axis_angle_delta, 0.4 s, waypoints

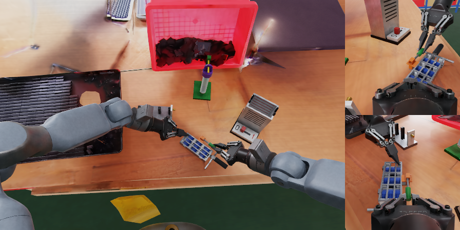R 426 -182 30, 48 55 -69, 75 -66 -1, 12. L 478 -82 28, -9 -82 -57, -99 12 -1, 0. Camera 155 0 901, 43 -3 -90, -5 -100 1

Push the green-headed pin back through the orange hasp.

right position: 0.7 0.7 0.1; rotation: 0.30 -0.63 -0.72 0.1; gripper: 0.0
left position: -0.2 0.2 -0.3; rotation: 0.51 0.47 0.72 0.5
